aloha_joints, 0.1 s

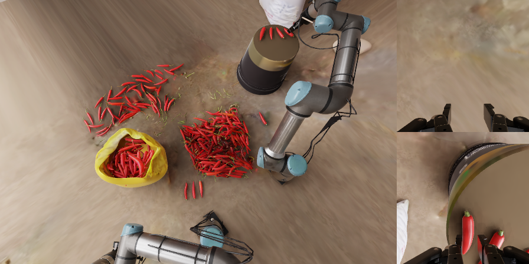R joints 36 -58 48 -92 -73 -57, 615 -792 372, 35 2 -94, -8 100 -1, 25. L joints 133 -96 114 -107 -90 -6, 220 689 217, 0 0 -100, -76 65 0, 49. Camera 200 232 1328, 24 -19 -95, -61 -79 0
[2.328, -1.683, 1.982, -1.872, -1.573, -0.110, 0.56, 0.628, -1.010, 0.846, -1.601, -1.275, -0.999, 0.29]

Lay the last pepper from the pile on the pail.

[2.328, -1.683, 1.982, -1.872, -1.573, -0.110, 0.57, 0.628, -0.983, 0.749, -1.519, -1.275, -0.999, 0.40]
